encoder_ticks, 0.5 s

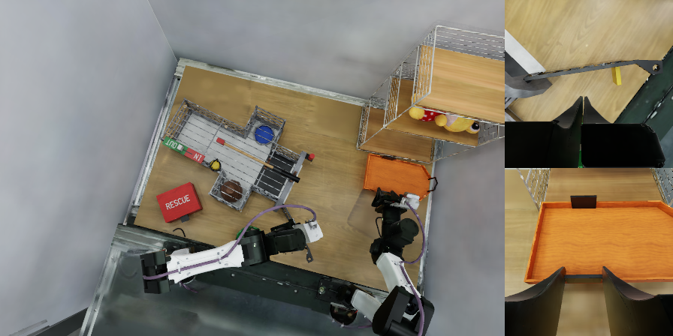R joints -13 87 26 46 -13 -3, 399 -360 93, 97 0 -26, 0 -100 0, 44. L joints -66 87 71 -35 -5 -6, 175 -39 157, 35 -54 -76, -84 -55 1, 0. Camera 172 93 1117, 19 4 -98, 23 -97 0
1905,3042,2347,2571,1901,2010,44,1301,3035,2856,1654,1989,1977,0

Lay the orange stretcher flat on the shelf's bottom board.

1904,3046,2344,2576,1897,2012,0,1297,3042,2823,1686,1977,1975,0
